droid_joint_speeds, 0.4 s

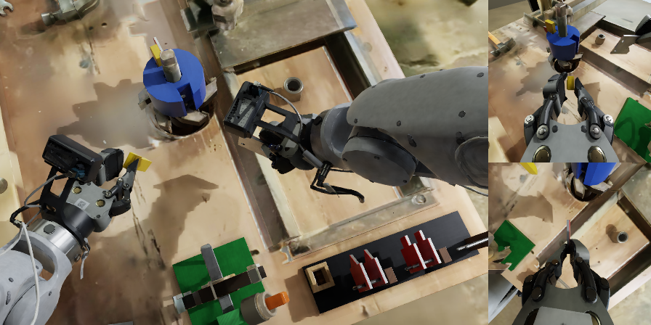R joints 57 -85 -74 -111 50 -6 -2, 451 -69 130, 38 41 -83, 74 -67 1, 5. L joints -39 -69 87 -109 -27 -3 54, 487 147 132, 66 -65 -38, -70 -71 0, 12. Camera 223 42 798, 30 -9 -95, -29 -96 0

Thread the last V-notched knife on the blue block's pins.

[-0.18, -0.16, 0.38, 0.25, 0.79, 0.64, 0.24, 1.00, 0.00, 0.00, 0.00, 0.00, 0.00, 0.00, 0.00, 1.00]
